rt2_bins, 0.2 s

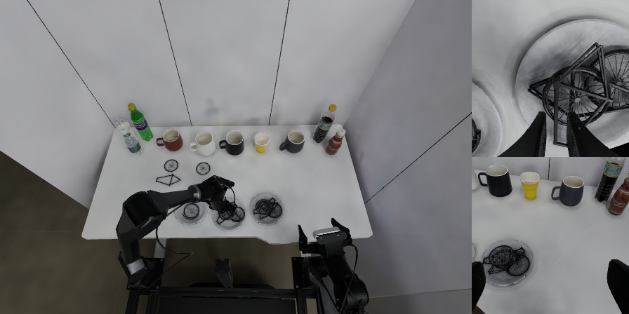R 102 -285 273, 88 12 -47, 17 -98 8, 100. L 230 33 59, 2 -4 -100, -38 -92 3, 15. Camera -122 -43 1077, 51 1 -86, 1 -100 -1

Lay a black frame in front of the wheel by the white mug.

0 128 128 128 128 128 128 0 127 126 119 136 117 129 217
